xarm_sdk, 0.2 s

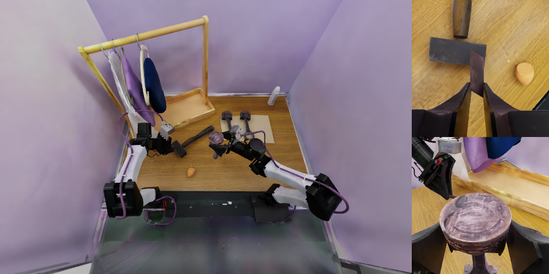R 247 -9 250, 49 87 7, 87 -49 -2, 71. L 259 225 127, 39 -62 -68, -68 -69 24, 16. Camera -143 40 976, 49 0 -87, -1 -100 0
right.set_servo_cartesian([246.5, -8.7, 249.6, -17.3, -85.5, -102.0])
right.set_gripper_position(701)
left.set_servo_cartesian([258.5, 224.8, 127.0, 160.4, -43.4, -30.8])
left.set_gripper_position(160)

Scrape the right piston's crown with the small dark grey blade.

right.set_servo_cartesian([246.5, -8.7, 249.5, -17.3, -85.5, -102.0])
right.set_gripper_position(300)
left.set_servo_cartesian([270.5, 234.7, 92.3, 176.6, -49.5, -48.0])
left.set_gripper_position(0)
